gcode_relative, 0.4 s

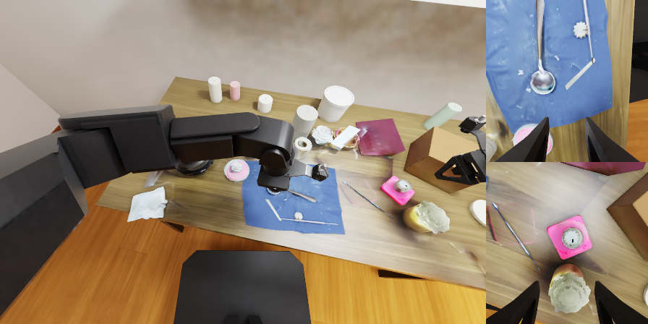R 432 -505 175, 20 5 -98, 24 -97 0, 51. L 410 -69 140, -5 -17 -98, -96 27 0, 33. Base. Camera 216 27 579, 51 -2 -86, 1 -100 2

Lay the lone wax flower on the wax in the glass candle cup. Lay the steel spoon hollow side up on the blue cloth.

M2
